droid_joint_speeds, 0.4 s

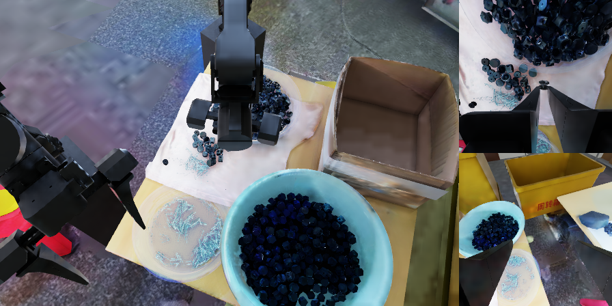R joints -1 70 75 -44 -1 0, 351 -315 293, 78 0 -63, -1 -100 -1, 86. L joints -48 126 109 -75 0 -166, 278 1 76, -3 3 -100, 88 47 -1, 8. Camera 521 -278 716, -31 34 -89, 74 67 0

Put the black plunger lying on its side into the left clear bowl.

[0.00, 0.00, 0.00, 0.00, 0.00, 0.00, 0.00, -0.02, -0.66, -0.99, 0.39, 0.01, 0.62, 0.96]
